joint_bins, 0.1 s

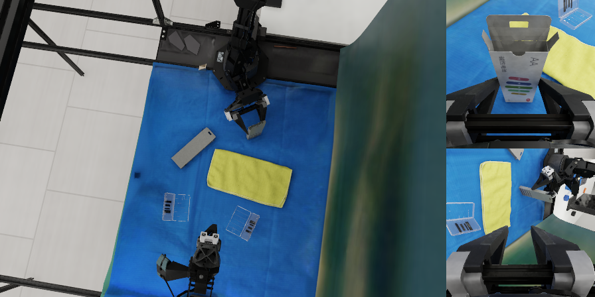R joints 0 -37 37 2 40 -91, 0 -144 298, 0 77 -64, -1 64 77, 31. L joints -11 -20 83 -58 -46 24, 83 222 88, 48 -76 -44, -84 -54 1, 53. Camera 25 -94 1302, -3 18 -98, 99 16 0

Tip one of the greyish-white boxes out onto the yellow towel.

128 128 128 128 128 128 114 132 111 126 117 142 147 164
